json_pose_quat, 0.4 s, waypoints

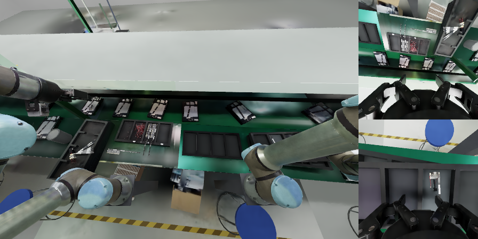R 249 -735 122, 0 1 -100, 1 100 1, 87. L 374 474 543, 46 1 -89, -2 100 0, 87. Camera 43 9 916, 49 4 -87, -1 -100 -5
{"right": {"position": [0.249, -0.735, 0.122], "rotation": [0.002, -0.004, -1.000, -0.003], "gripper": 0.087}, "left": {"position": [0.374, 0.474, 0.543], "rotation": [0.237, -0.011, 0.971, 0.003], "gripper": 0.087}}

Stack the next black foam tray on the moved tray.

{"right": {"position": [0.249, -0.735, 0.112], "rotation": [0.001, -0.004, -1.000, -0.004]}, "left": {"gripper": 0.088}}
